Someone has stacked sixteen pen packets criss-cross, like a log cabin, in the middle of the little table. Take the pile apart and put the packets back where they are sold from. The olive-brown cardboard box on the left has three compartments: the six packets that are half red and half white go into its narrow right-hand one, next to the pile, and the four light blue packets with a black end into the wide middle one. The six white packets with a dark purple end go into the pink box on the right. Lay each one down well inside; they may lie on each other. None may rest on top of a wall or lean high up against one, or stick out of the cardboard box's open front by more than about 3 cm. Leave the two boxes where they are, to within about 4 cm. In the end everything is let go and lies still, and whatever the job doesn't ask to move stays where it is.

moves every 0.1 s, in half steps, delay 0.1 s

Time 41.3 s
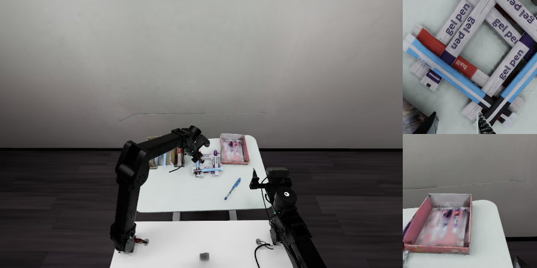C550 R564669339493522597599512505088 L488694367524595518555502416032

L577546448500586492500
L561546454498582494500
L534546474500550496500
L515550485498524496500
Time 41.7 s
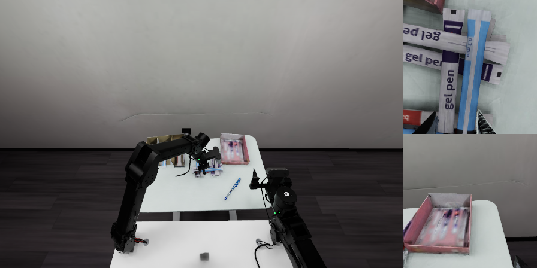C550 R564669339493522597599512505088 L499702360533594505512501401032

L504540494498508498500
L504526494
L504512496
L504508494
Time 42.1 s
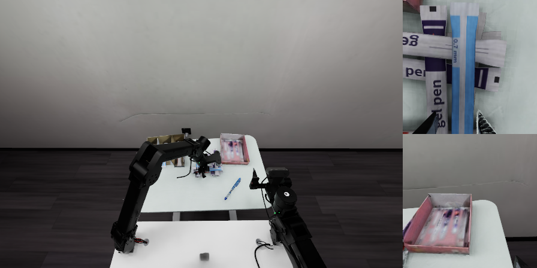C550 R564669339493522597599512505088 L499707360533594505509502400032

L502508492
L502506492
L502506494
L502506494
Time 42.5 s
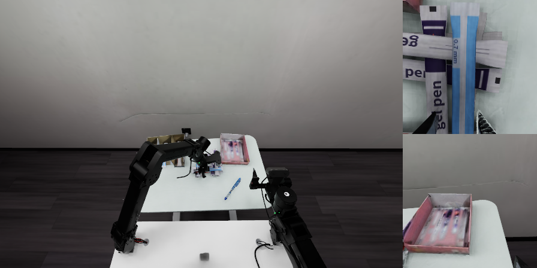C550 R564669339493522597599512505088 L499707360533594505509502400032

L502504494
L502502496
hold
hold
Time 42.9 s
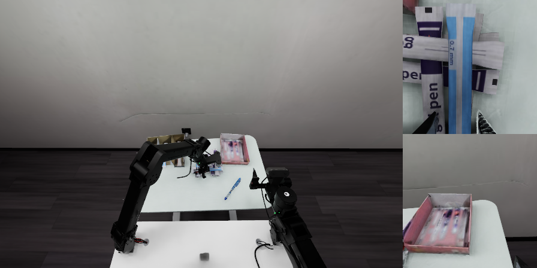C550 R564669339493522597599512505088 L499708359534594503508500400032

hold
L500502500500500500476
L500502500500500500476
R498508502492502502460 L500500500500500500486
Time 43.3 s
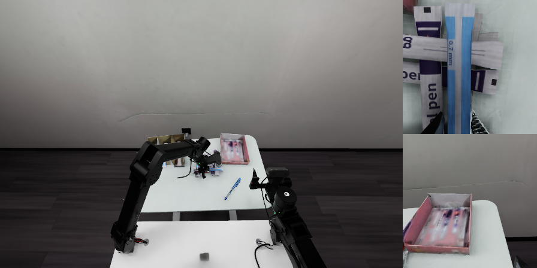C550 R564669339493522597599512505088 L499708359534594503508500400017

R494516504484504505460 L500500500500500500493
R483520511476508507460 L500500500500500500493
R475518519471508508478 L500500500500500500492
R464518526467508508490 L498484500500496500490
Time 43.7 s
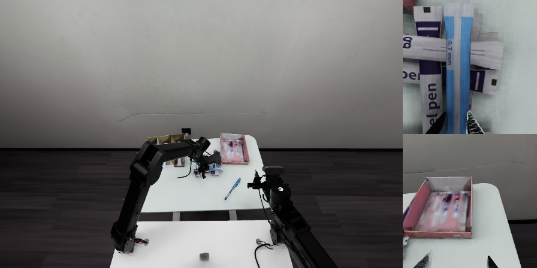C550 R561675340493537593599513502041 L499708359534594503508500400017

R458518532467508510500 L498470500500494500490
R448522537465506508500 L471448508500470500490
R441526541464506506500 L447432519500450500490
R429530546460502502500 L414426533502428502490
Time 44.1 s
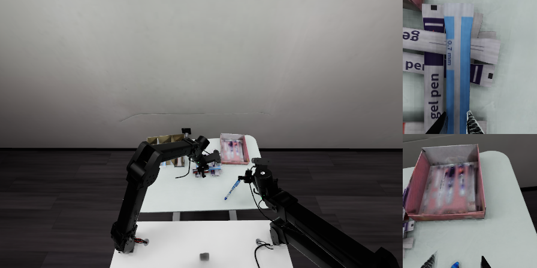C550 R550682347494561579599516495035 L496701359534594507522499402017

R425536550456500497500 L392430538502418502490
R415544551452496495500 L379436539500412502490
R407548551450494493500 L377438541502412500490
R401550550455492489500 L371448540500412502490
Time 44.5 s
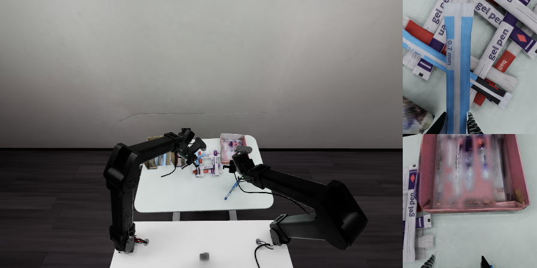C550 R534689358495582557599511493035 L475689367525594523568500427017

R403550548457490487500 L369452540500412502490
R411550545463490488500 L368462538500412502490
R420548539469490488500 L368466536500412502490
R453548519481494491500 L382480533500420502490
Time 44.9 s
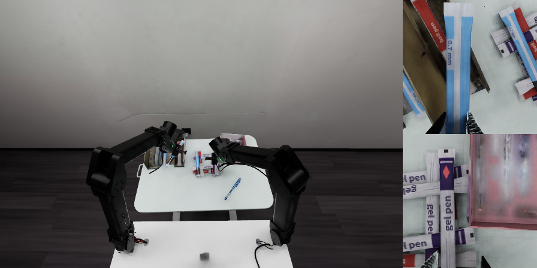C550 R517697368497592539600504498035 L454683373511594531594500466017

R482548501488498495500 L394488532502428502490
R500534496494500496500 L429500522502450502490
R500518500 L453510513502466504490
R500504502 L480508507500484502490
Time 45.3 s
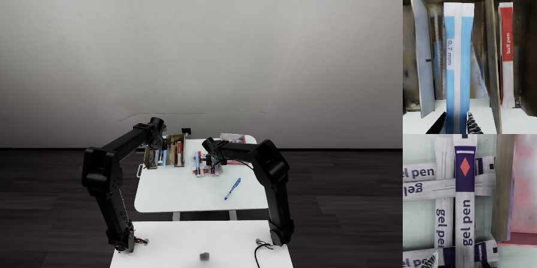C550 R512706369499595533600501500035 L437682378498595533600501505017

R502500500 L488500507502492502490
R504502498 L492496506
R504500498 L496494506
R504500496 L496494506
